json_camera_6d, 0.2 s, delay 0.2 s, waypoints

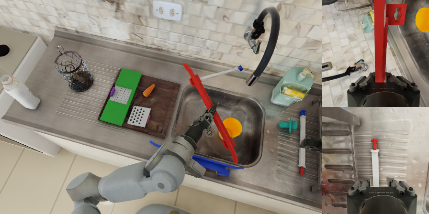R 581 163 844, 18 26 95, -94 -23 24, 39. L 185 2 744, 58 -62 52, -36 38 85, 22. Camera 1025, 0 -41 -91
{"right": {"position": [0.581, 0.163, 0.844], "rotation": [-0.286, 0.936, -0.206, -0.942, -0.235, 0.242], "gripper": 0.039}, "left": {"position": [0.185, 0.002, 0.744], "rotation": [0.729, 0.685, -0.001, -0.356, 0.380, 0.854], "gripper": 0.022}}

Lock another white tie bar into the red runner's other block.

{"right": {"position": [0.586, 0.168, 0.848], "rotation": [-0.244, 0.939, -0.241, -0.948, -0.178, 0.265], "gripper": 0.039}, "left": {"position": [0.186, 0.002, 0.745], "rotation": [0.723, 0.691, -0.005, -0.358, 0.381, 0.852], "gripper": 0.000}}
